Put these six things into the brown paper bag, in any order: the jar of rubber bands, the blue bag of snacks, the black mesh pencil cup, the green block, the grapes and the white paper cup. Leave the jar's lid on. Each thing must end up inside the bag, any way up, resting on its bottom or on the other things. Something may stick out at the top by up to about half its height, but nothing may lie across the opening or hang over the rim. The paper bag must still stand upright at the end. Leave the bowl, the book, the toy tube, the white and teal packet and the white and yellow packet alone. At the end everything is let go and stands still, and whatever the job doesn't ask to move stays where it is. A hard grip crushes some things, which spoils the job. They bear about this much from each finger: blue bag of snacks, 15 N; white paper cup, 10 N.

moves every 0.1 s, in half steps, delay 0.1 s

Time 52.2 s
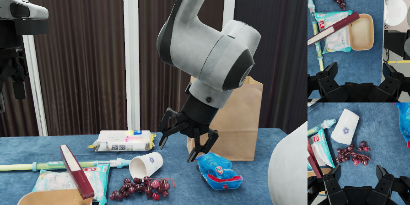C518 R513583397459591507589542484068e551449309 L428543375501600496504496400085e430455259

R492528493502500502500
R492518497
R494514496502502504500
R496514496
R496514496
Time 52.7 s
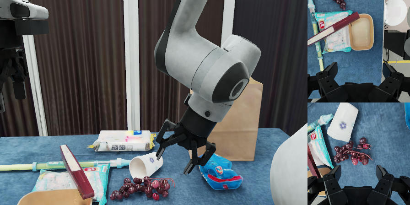C518 R511589395456590508588545484068e549449313 L428543375501600496504496400085e430455259

R496516498
R494516496502502502500
R496510500
hold
hold
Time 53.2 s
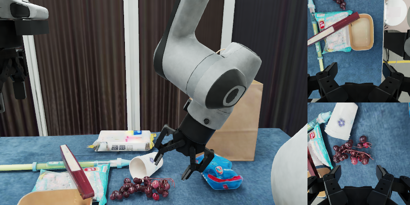C518 R510592394455589508587546483068e548450315 L428543375501600496504496400085e430455259

hold
hold
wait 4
R490520503
R482538505
R480546505500502498500
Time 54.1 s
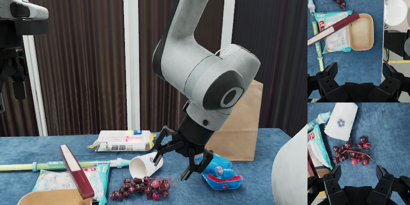C518 R509594394455589509587546483068e547451317 L428543375501600496504496400085e430455259

R484532507
R488518505
R490516503
R492516501
R492512503
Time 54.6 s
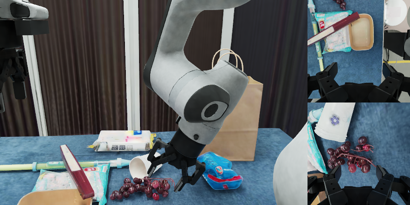C518 R505602395456589509587545482068e542454326 L428543375501600496504496400085e430455259

R492510503
R494512502
R494514502
R496510502
R496504502
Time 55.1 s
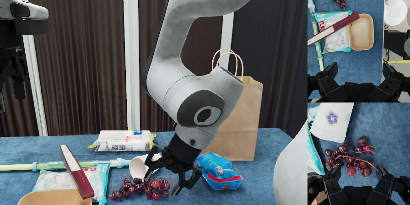C518 R503605395456589509587545482068e540456329 L428543375501600496504496400085e430455259

hold
hold
hold
hold
R500498500500500500460
R500498500500500500460
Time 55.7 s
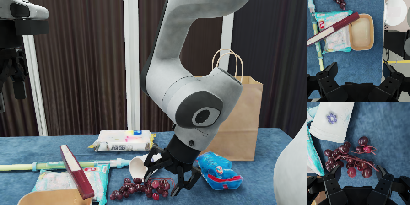C518 R503605396456589509587545482066e539456330 L428543375501600496504496400085e430455259

R500498500500500500460
R502500500498500500460
R502500500498500500460
R500500498500500500463
R500502498500500500463
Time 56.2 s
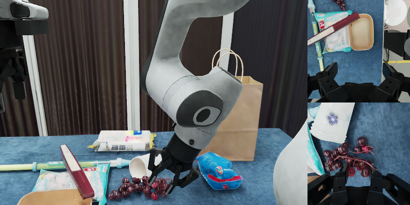C518 R503605396456589509587545482037e540456330 L428543375501600496504496400085e430455259

R500502498500500500463
hold
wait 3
R513470485
R524438470498498496490
R533402490500498494490
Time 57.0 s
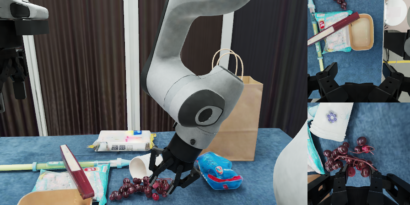C518 R505603394457590508588544482037e541455326 L428543375501600496504496400085e430455259

R531392520501498492490
R533398540499498490490
R538402537497498488490
R534398536499498488490
R532396536499498490490
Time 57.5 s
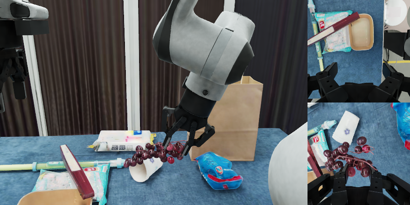C518 R514576399465593507592536485037e552448304 L428543375501600496504496400085e430455259

R534398536497498490490
R534398536497496490490
R532398538499496488490
R532398538499498488490
R535402540499498490490
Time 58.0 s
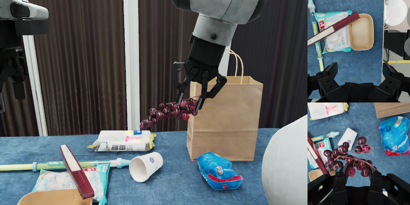C518 R522551408474597504596526487037e555448296 L428543375501600496504496400085e430455259

R539402545499498490490
R545410551499498490490
R546416555499496490490
R552422562499496490490
R558426564499496490490
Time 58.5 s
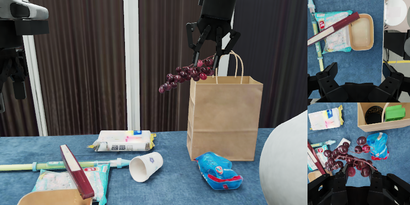C518 R534528421484599503598516489037e555448300 L428543375501600496504496400085e430455259

R550444559499496492490
R543458553499498492490
R539464547501498492490
R522472530
R526476530500498498490
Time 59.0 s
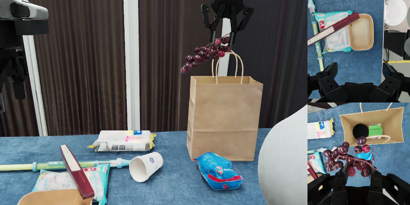C518 R547517434493600502599508491037e554449314 L428543375501600496504496400085e430455259

R535478540500498496490
R545474553500498494490
R528478534
R518482525500498498490
R518484523500498496490
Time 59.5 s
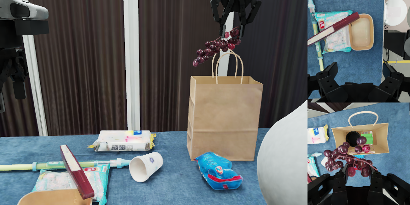C518 R555513443496600501600504492037e555452323 L428543375501600496504496400085e430455259

R524488528
R516490523
R513488517502498500490
R509488513
R507490513500498498490
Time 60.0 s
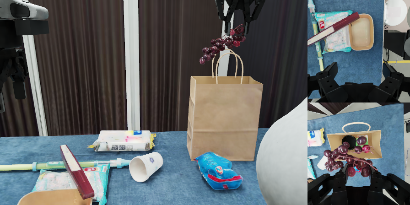C518 R560512449499600500600501493037e555454329 L428543375501600496504496400085e430455259

R507492513
R507490513
R507490511
R506490506
R500492504
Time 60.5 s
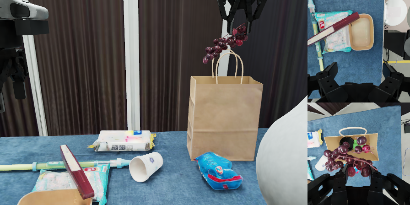C518 R563511451500600500600500494037e555455332 L428543375501600496504496400085e430455259

R496492502
R496492502
R496492502
R498494500
hold
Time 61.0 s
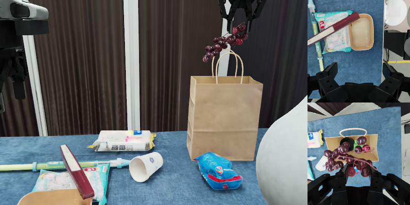C518 R562511451500600500600500494037e555455332 L428543375501600496504496400085e430455259

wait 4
R502530500500502498490
R504560500
R506578500500502498490
R504572500
R502564500
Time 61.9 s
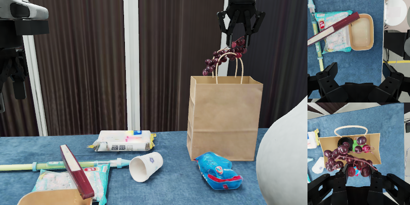C518 R563522451500600499600500493037e555455332 L428543375501600496504496400085e430455259

R500566502
R500570502
R500570504
R500568502
R500568502
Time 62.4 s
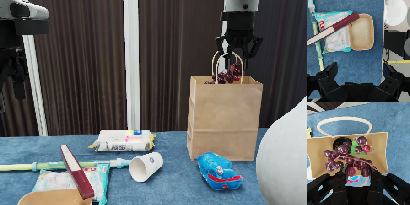C518 R563540451500600499600500493037e555456333 L428543375501600496504496400085e430455259

R500566502
R500562502
R500540502
R500530502
R500528502
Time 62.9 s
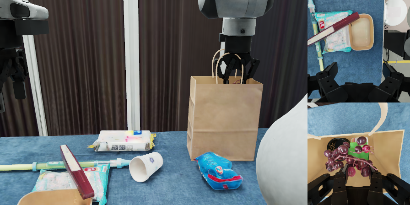C518 R563555451501600500600499493037e555457336 L428543375501600496504496400085e430455259

R500534502
R500530502
R500520502
R500514502
R500516502
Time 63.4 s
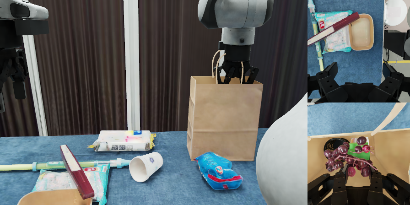C518 R563561451501600500600499493037e555458338 L428543375501600496504496400085e430455259

R498516502
R498516502
R500514502
R500510502500500500518
R500508502500500500518
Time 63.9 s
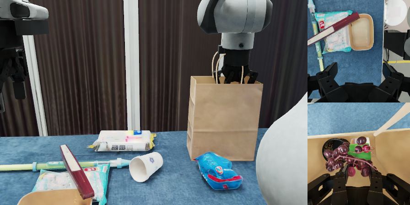C518 R563565451501600500600499493037e555459339 L428543375501600496504496400085e430455259

R500502502500500500518
R500500502500500500511
hold
hold
hold
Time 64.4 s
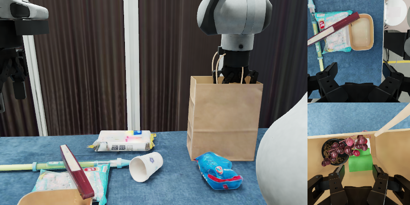C518 R563565451501600500600499493055e555459339 L428543375501600496504496400085e430455259

hold
hold
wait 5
R500454500
R500408500
R500378496
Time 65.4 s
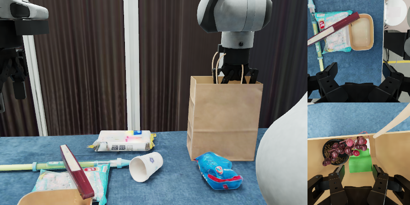C518 R563560452501600500600499493055e555459339 L428543375501600496504496400085e430455259

R500388494498500498500
R500404498499498490500
R498398500499496482500
R474414472501494480521
R454440445499494482521
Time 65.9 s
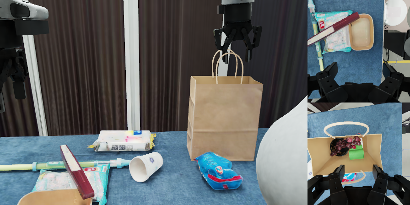C518 R563530451510600500599490495057e554455331 L428543375501600496504496400085e430455259

R448492436501496484517
R456520445501498486509
R463536453501496488500
R467544460501496488500
R470548464503496488500
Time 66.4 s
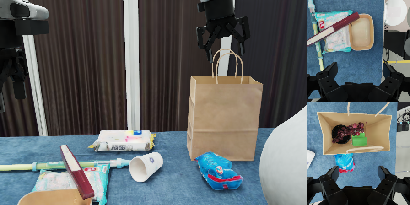C518 R551530437523597500597477499076e552451319 L428543375501600496504496400085e430455259

R474558466503496488500
R485536481503498492500
R487534483501498492500
R487544481501498490500
R478568472501496488500
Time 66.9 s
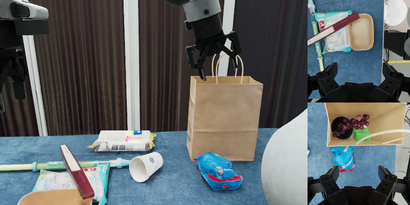C518 R546541430533595501595467501076e551450316 L428543375501600496504496400085e430455259

R483544487502496494500
R493538491500498494500
R493546487501498490500
R481574479501496486500
R485548487503498492500
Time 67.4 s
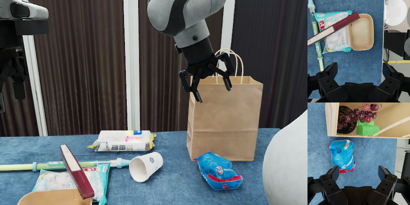C518 R542556425541591502591458504076e549451319 L428543375501600496504496400085e430455259

R495536492500498494500
R495544492501496490500
R483574481501496486500
R485550489501498492500
R493538491500498494500
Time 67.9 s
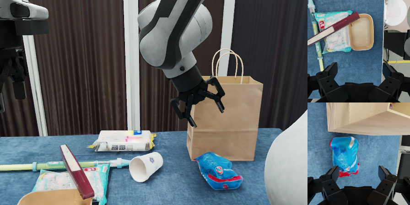C518 R538570422550587504586450506076e546453325 L428543375501600496504496400085e430455259

R495542492501498492500
R485568481501496488500
R485550489501496492500
R494528494502498494500
R498522494500500496500
